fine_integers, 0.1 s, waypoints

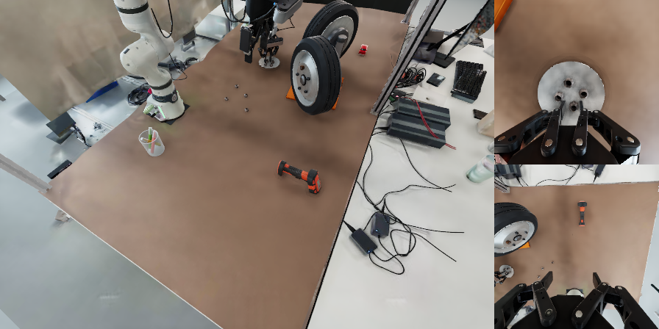R 545 -559 492, -8 -1 -100, -2 -100 1, 87. L 252 155 17, 0 -1 -100, -68 -73 0, 33. Camera 853 -1130 863, -29 48 -83, 87 50 -2
54549,-55878,49238,31318,-242,-1252,8739,25172,15476,1697,29179,-11515,68,3330

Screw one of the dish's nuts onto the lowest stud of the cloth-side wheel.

54549,-55879,49240,31318,-242,-1251,8735,24886,15497,2207,29153,-11552,-7,3392
